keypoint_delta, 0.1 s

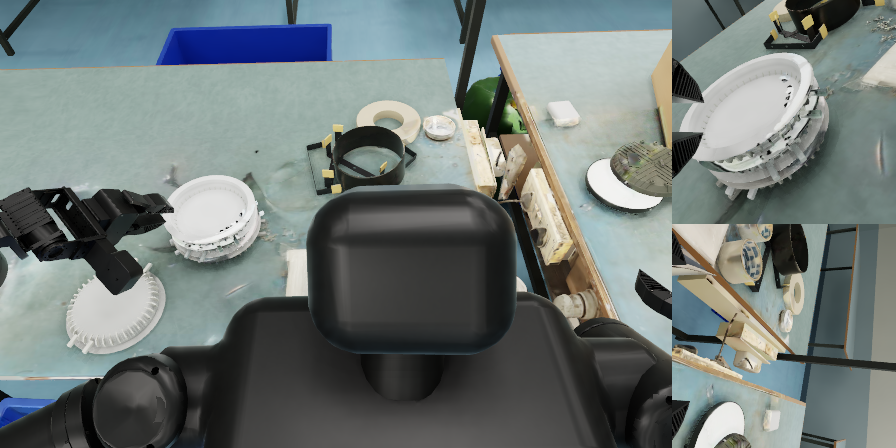R 478 625 422, -37 28 88, 91 -4 40, 94. L -333 636 546, 34 67 66, -68 66 -32, 23. Camera 769, -2 78 63, 100 3 0

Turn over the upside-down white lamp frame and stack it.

L506504498489493513507495501
